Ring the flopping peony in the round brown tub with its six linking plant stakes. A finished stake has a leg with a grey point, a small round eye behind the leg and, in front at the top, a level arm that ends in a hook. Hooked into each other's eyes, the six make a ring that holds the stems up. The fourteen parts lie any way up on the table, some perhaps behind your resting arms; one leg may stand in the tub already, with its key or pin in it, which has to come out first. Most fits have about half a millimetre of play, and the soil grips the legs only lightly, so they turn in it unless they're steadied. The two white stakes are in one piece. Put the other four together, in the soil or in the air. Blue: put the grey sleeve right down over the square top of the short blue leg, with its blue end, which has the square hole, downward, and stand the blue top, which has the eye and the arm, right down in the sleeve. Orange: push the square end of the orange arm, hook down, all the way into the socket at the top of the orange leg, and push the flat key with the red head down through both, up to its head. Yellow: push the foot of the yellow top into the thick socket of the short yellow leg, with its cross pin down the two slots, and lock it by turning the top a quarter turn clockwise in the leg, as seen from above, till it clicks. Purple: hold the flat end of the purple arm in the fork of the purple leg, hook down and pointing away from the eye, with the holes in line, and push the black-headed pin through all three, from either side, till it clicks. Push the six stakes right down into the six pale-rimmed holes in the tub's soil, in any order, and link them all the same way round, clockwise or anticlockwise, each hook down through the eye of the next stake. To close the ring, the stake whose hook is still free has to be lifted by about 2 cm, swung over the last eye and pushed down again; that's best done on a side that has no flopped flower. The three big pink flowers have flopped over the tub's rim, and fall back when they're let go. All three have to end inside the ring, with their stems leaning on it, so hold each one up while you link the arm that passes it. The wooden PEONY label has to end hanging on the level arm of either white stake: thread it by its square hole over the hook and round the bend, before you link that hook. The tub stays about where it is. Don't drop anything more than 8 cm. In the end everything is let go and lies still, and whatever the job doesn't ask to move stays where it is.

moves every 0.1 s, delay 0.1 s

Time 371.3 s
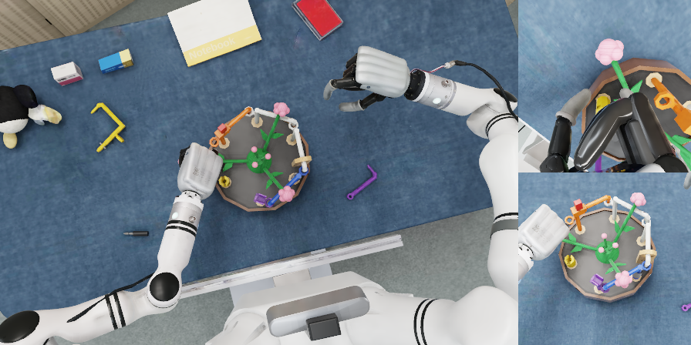C585 R538688302435555448426439528036e603647263 L465722271505600500534499594036e413652197

L473489509500486496500
L476490508500489498500e497490504
L478493507500489496500e497490505
L471492510500485496500
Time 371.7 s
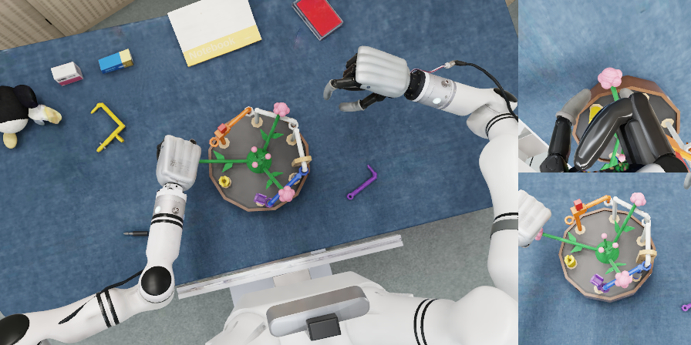C585 R538688302435555448426439528037e603647263 L455719274510599501518498598036e411649197

L474494508500488498500
L476496508499488497500
L470498510499485495500
L475498509500488497500
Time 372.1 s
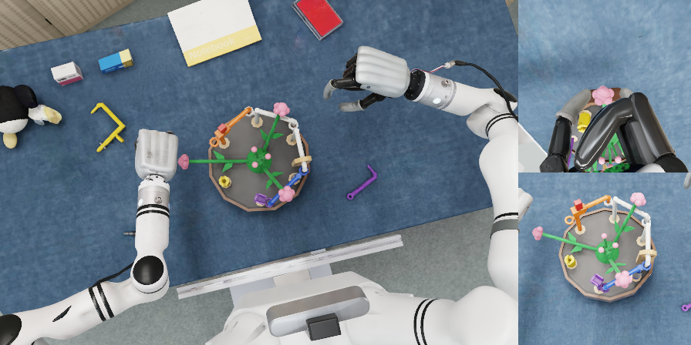C585 R538688302435555448426439528037e603647263 L445717278515599502499498600036e411647198

L476501508500488497500
L472503510500485496500
L476502508500488497500
L478504508499489496500
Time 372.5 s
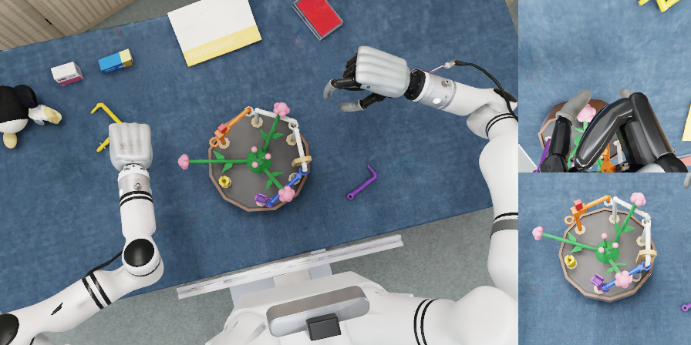C585 R538688302435555448426439528037e603647263 L434717282519598506480498598036e411647199

L472507510499486495500
L478505508500488497500
L480505508500488496500
L473507510500485495500
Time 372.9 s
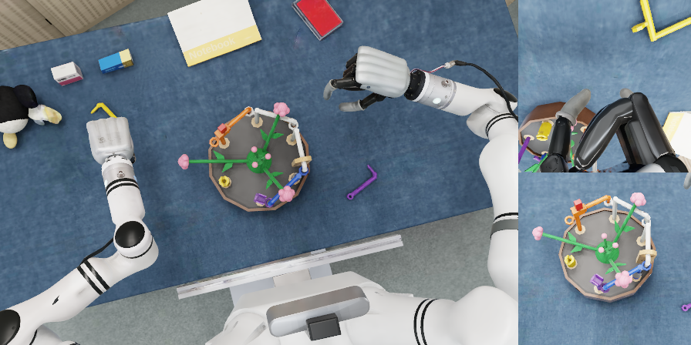C585 R538688302435555448426439528037e603647263 L424720285523597509463500593036e412647201

L477505508500489497500
L480505508499489496500e503497511
L474507511499485495500e505497515
L477504508500489497500
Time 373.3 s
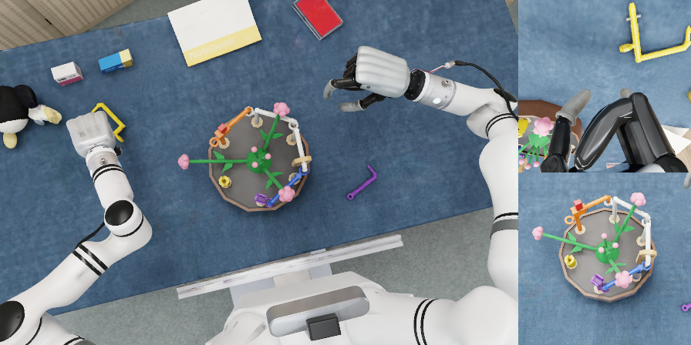C585 R538688302435555448426439528037e603647263 L413722288526596513446504584036e414648205

L482510508500490496500
L478518509500487495500
L481515508500489496500
L492521505500495498500
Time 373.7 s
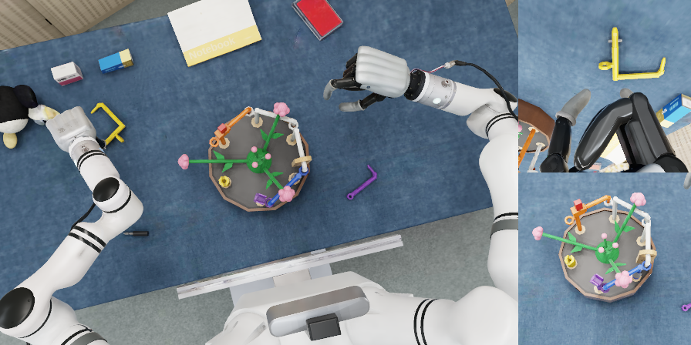C585 R538688302435555448426439528037e603647263 L402727292528594517433507574036e416650209

L497526503500498499500
L499527500499498499500
L500514502
L501511501
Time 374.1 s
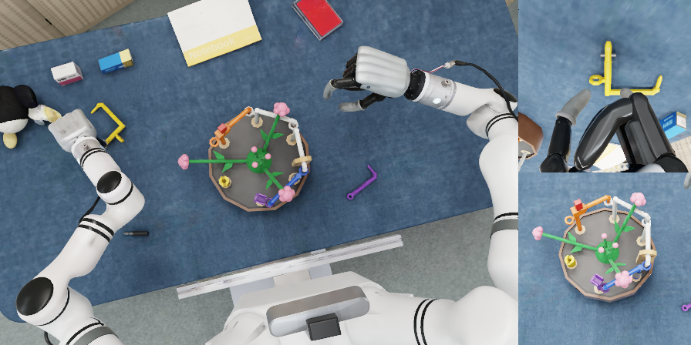C585 R538688302435555448426439528037e603647263 L400736293529594518429508570036e420654211

L501513501
L502514500
L502511500
L501508501
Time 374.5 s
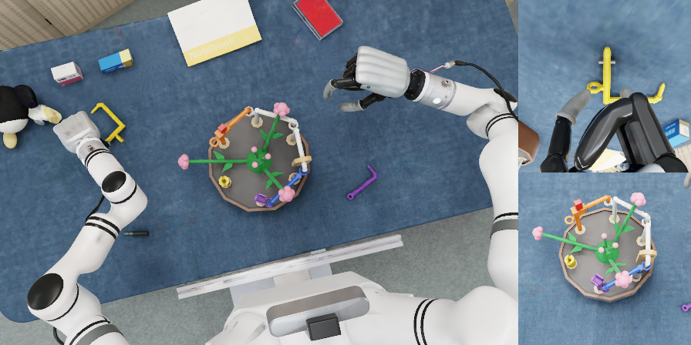C585 R538688302435555448426439528037e603647263 L400741293529594518429508570036e422657212

L501507500
L502507500
L501508500
L501507501
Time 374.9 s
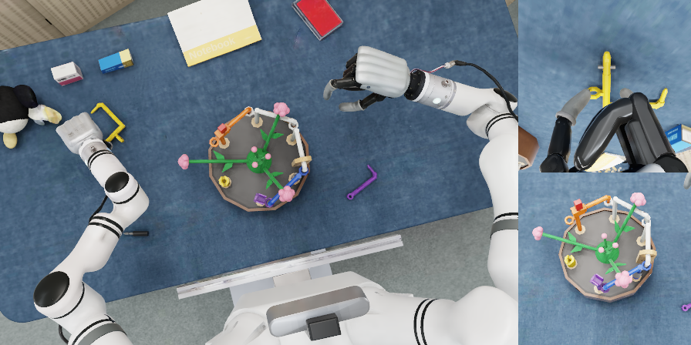C585 R538688302435555448426439528037e603647263 L400744293529594518429508570036e424659213

L501503501
L502501501
hold
hold
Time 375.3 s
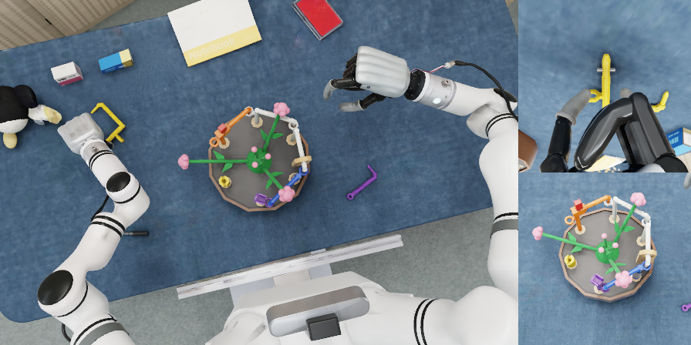C585 R538688302435555448426439528037e603647263 L400745293529594518429508570036e425660213

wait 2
L501503500501500500485
L501506500501500500485
L501507499500501500494
L500506500
